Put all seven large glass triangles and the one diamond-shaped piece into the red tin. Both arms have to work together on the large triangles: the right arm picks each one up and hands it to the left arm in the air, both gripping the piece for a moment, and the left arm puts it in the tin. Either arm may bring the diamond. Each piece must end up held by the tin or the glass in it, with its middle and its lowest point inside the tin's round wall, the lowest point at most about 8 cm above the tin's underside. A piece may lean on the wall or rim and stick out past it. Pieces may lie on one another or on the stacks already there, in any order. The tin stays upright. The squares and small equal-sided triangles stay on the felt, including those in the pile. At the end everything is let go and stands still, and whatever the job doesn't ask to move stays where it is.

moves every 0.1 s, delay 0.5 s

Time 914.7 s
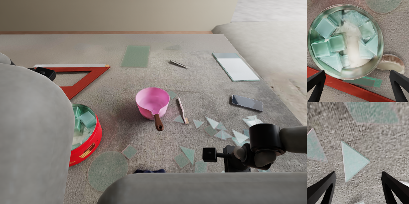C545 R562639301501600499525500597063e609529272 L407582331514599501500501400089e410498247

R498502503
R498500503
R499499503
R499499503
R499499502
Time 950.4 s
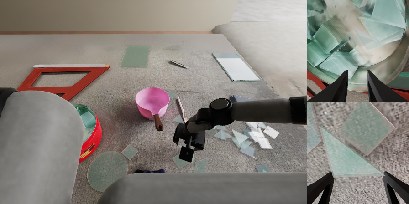C545 R529642329498600497406499535068e595541292 L390616330512593535449536422026e405512255

R493478502493509507500 L532484498501508497500
R493478502493509507500 L533484498501508497500
R497485501496505504500 L520490497500505499500
R497485501496505504500 L520490497500505499500
R494481500494507505500 L525488496500506498500
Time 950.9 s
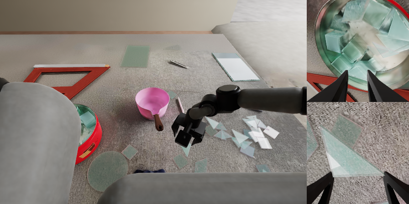C545 R525630330483597486414492551069e598538290 L406603330520592534441539429026e409502251

R493477503494509507500 L535484497501508497500
R497485501496506504500 L520490498500504499500
R497485502496506504500 L520490498500504499500
R493481501494507506500 L526488498500506498500
R492476502493508507500 L535484499501508497500
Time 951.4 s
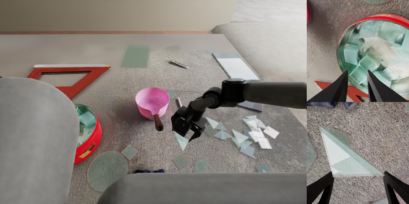C545 R521622330471593479422489562069e599536289 L420597329527591533436542436026e410499249

R497485501496505504500 L521489499501505499500
R496486501496506504500 L522488500501505498500
R493482501494508506500 L528487500501506498500
R491477503494509507500 L536483500502509497500
R495485502496505504500 L523488500501506498500
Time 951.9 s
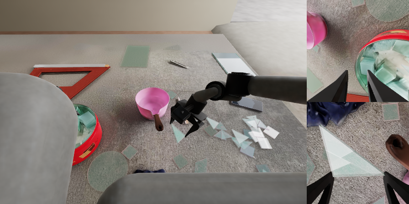C545 R518614331458587475432488572068e600535288 L434592328534589530431545443026e411497247

R493486502496505504500 L522489500501505498500
R489484503495508506500 L529487499501506498500
R486481504494509508500 L537483500501508497500
R491487501496505505500 L522488501501505498500
R491488502496505504500 L522489500501506498500
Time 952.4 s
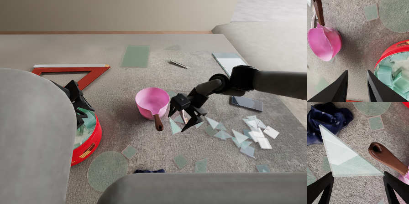C545 R515607332448581473442490581069e602533287 L447586328540588527427548451026e411497246

R486485503494508506500 L529487499501507498500
R483482504494509508500 L538483499502509497500e494513505
R488488501496505505500 L523489500501505498500e496511502
R488488500496504505500 L523489502502505498500
R486486502495506506500e500507501 L528486502502507498500
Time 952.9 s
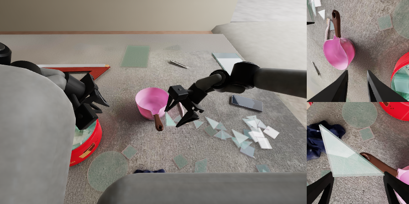C545 R510601334438574473453492588069e602534287 L459581328545586524425551458026e410498247

R485484503495506507500e500508501 L533487500501507497500
R489489500496504505500 L523489501501505498500
R493493499498503503500 L518495502501503499500
R494492500499502502500 L517498502501503499500
R494492500499501502500 L518498501501503498500
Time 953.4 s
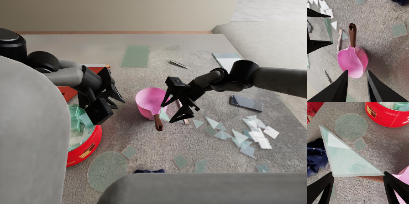C545 R505596335429565475465497593069e602535287 L473576327550584520423554467026e408503249

R495493500499501502500 L514499502
R495494500 L511499502501502500500
R497495500 L509500501
R497494500 L507502501e505498504
R498495500 L506504502e505497504
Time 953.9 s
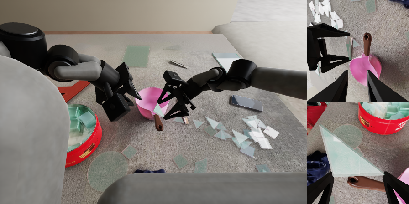C545 R501593336423560477471500596069e602537287 L484573327555582517422557474026e407508254

R498495500 L505498507503501500500
R498495499 L507495508504501499500
R498495499 L504501503
R498495500 L501501502
R498495499
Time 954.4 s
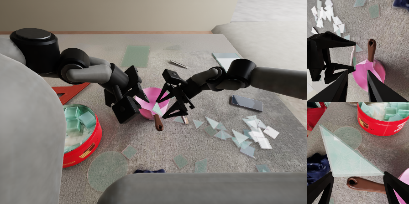C545 R500593336423559477472500596069e601537287 L489576326555582514422557474026e407510257

R498495500
R498495500
R498495500
R498495499
R498495500
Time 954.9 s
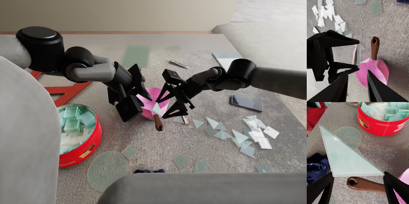C545 R500593336423559477472500596069e601537287 L491575328556582516422558477026e408511259

R498496499
R499497500
R499497499
R499497499
R499497500
R499497500
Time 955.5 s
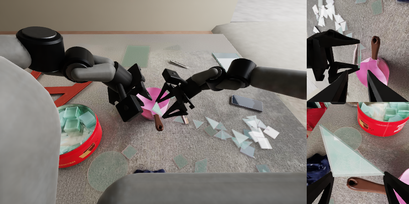C545 R500592336422559477472500596069e601537287 L491575328556581516422558477026e408511259

R499497500
R499497499
R499496499
R499497500
R499498500
R499498500
R499498500
R500498500
R500498500
R500498500
R500498500
R500498500
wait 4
L503503500
L505507501
L510514501500501501500
L514517501501502502500
L514517500
L511515500e504505512
L507509500e505499508
L504500505
L503494506503500500495
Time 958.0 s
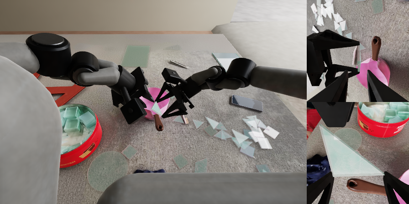C545 R500592336422558477472500596069e601537288 L493578330555582517421558478026e408513261

L501498502501500500495
L500497502501500500490
L501497501501500500490
L500497501501500500491
L500497501501501500494
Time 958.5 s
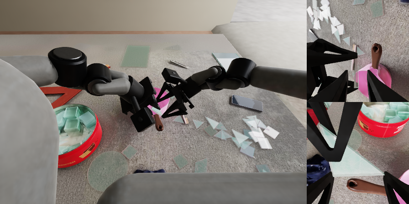C545 R500592336422558477472500596069e601537288 L497585329555582515421557478026e409517266

L500498501501501501495
L501497500500501501495
L500497500
L500498499
L500498499
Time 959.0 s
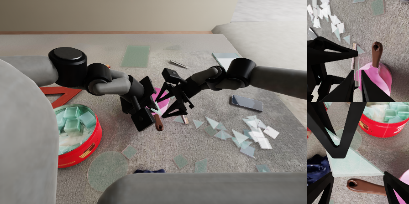C545 R500592336422558477472500596069e601537287 L497585330555582516421557478008e409517266

L500498499501501500505
L500497500
L500497500
L500498500
R500500500499501501516 L500498500
R500500500499501501517 L499498500
R500500500500500500512 L500497500
L500497500
L500497499
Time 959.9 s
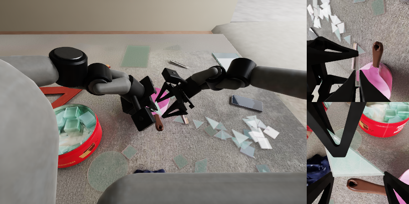C545 R500592336422558477472500596069e601537287 L497585330555582516421557478004e409517266

L500497499
L500497500
R504497501 L500498500
R508494502 L500498499
R519492502500501498495 L494499498
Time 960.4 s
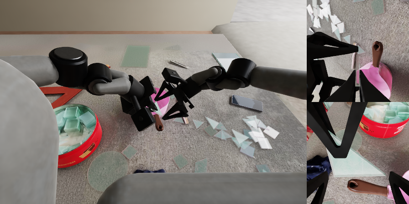C545 R500591336422558477472501596084e602537287 L497585330554582517421557478004e409517266

R528490500500501497495 L488501497
R534496494501502494490 L478503496500498501500e501485486
R535504489501503491490 L472506496499496502500e501483483
R532509485501503491491 L471502499500497503500
R532513485501504490500 L470499502501496503500
R533514485501505489500 L467503500500494503500
R534514484501505488500 L464505500499493503500
R525509489500503491500 L474502500499495502500
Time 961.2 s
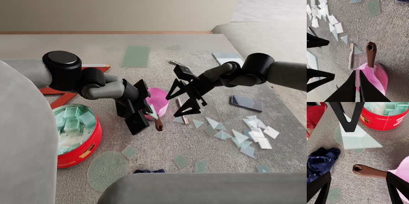C545 R511589335425562479474501597074e606530281 L492588328554582516421557476004e408514263

R525509489500503492500 L474503500499495502500
R528512485501503490500 L471504499499494502500
R534515481501505488500 L463505500499493504500
R526510489501504492500 L474503499499495503500
R525509490501503492500 L475504498499495502500
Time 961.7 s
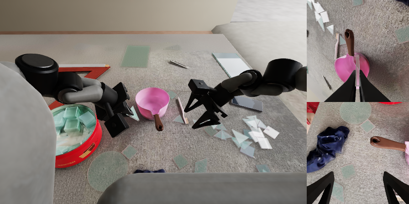C545 R525595327435574484480504598068e610521271 L477590329549585521421553468004e408509255

R528512486501504490500 L471505498498494502500
R533514481500505489500 L463506499498493503500
R525509488501503492500 L474504499499495502500
R525509489501503492500 L476503498499495502500
R528511486501504491500 L471504499499494502500
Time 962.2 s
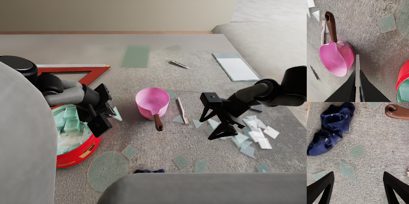C545 R537600321446583487485505599068e611515262 L464592330543587525423550460004e409507251

R533513481500505489500 L464506499498492503500
R525508488501504492500 L475504498498495502500
R523508488501503492500 L477503498499495502500
R528511486501503490500 L472504499499494502500
R533514481501504489500 L464505500499492503500
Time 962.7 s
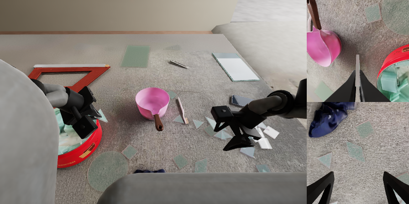C545 R550606314459591491491506599068e611511255 L450595330536589528426546451004e409505248

R524509487501504492500 L474503500499495502500
R523509487500504492500 L476502500499495501500
R526512486501503491500 L471502501499494502500
R532516481500504489500 L466503501499492502500
R523512486500504492500 L477501501499495501500
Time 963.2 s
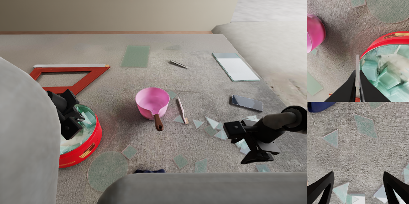C545 R564611306474596494497506600068e610507248 L435598330529591530430542442004e409504246

R522514487500504493500 L477501501499495501500
R526518486501503491500 L473502502499494502500
R531522482500504489500 L466504501499493503500
R524516487500504492500 L478502501500495501500
R520519489500503493500 L479502502500495501500
